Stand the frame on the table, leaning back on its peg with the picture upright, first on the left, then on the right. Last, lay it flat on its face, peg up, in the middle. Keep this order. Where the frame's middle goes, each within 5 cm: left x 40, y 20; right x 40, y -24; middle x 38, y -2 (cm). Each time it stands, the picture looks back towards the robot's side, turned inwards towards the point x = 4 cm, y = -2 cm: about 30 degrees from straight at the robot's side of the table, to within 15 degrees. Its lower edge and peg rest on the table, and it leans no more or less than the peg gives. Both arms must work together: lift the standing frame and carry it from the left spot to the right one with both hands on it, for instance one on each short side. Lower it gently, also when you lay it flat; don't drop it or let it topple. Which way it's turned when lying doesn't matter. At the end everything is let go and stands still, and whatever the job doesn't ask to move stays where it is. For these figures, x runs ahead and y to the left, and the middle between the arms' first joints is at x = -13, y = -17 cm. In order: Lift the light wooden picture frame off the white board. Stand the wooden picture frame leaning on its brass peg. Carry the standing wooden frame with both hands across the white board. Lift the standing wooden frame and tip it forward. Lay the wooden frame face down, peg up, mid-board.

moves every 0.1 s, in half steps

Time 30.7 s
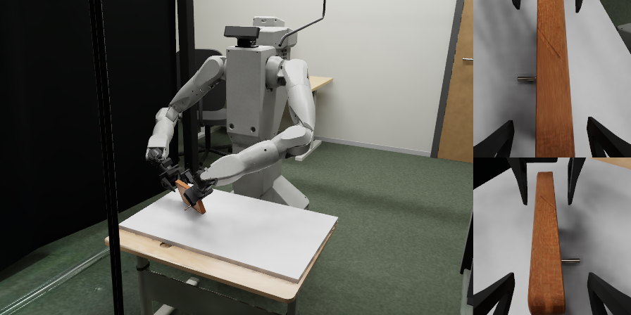C520 R438697687562542434422534448063e404657830 L456699664479568570576466556064e562639672

R502496499
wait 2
R487488514
R474476527
R458466545
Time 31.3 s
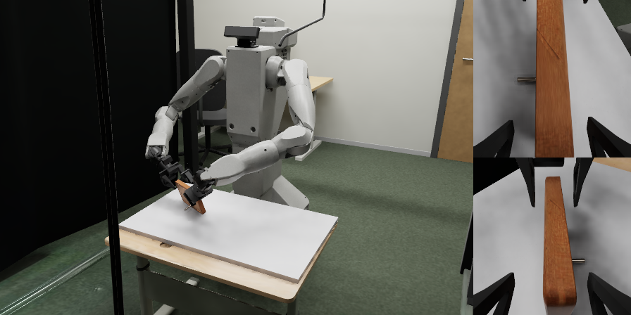C520 R436693690564541435423535447063e403655832 L456699664479568570576466556064e562639672

R443460555 Le501484488
R452468550 Le501480488
R467480540
R484494522 L497492490
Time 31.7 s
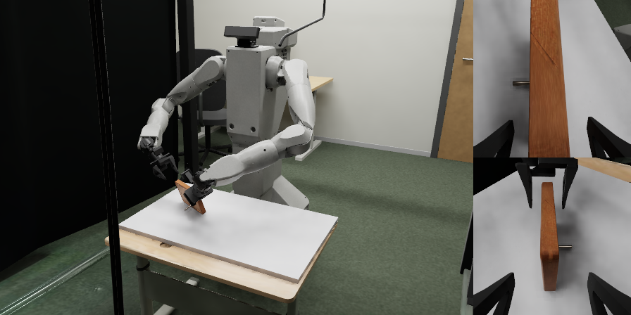C520 R426686697562542434422533447063e397647840 L456699665479567571576465555064e562638672

R501500511 L500496496
R504504503 L501504502
L501504502
hold
